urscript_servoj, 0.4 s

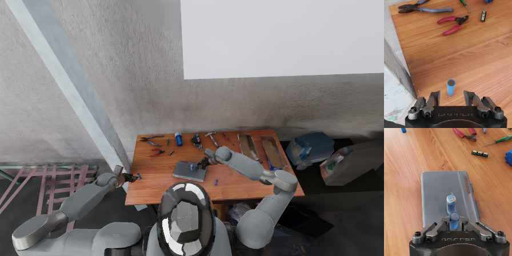R joints -2 45 -55 90 47 -39 -29, 524 -65 94, 22 53 -82, 92 -38 0, 18. L joints 29 -3 38 -106 -79 29 0, 473 366 95, 52 -23 -82, -40 -92 0, 43. Camera -115 -11 1256, 66 -3 -75, -5 -100 -1
servoj([-0.0397, 0.7929, -0.9512, 1.5734, 0.8212, -0.6741, -0.5014]) # right
rq_move(211) # right
servoj([0.5070, -0.0593, 0.6601, -1.8441, -1.3708, 0.5096, 0.0047]) # left
rq_move(148) # left

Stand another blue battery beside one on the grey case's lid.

servoj([-0.0046, 0.8155, -0.9997, 1.5643, 0.8740, -0.6710, -0.4659]) # right
rq_move(255) # right
servoj([0.5054, -0.0579, 0.6610, -1.8441, -1.3708, 0.5096, 0.0047]) # left
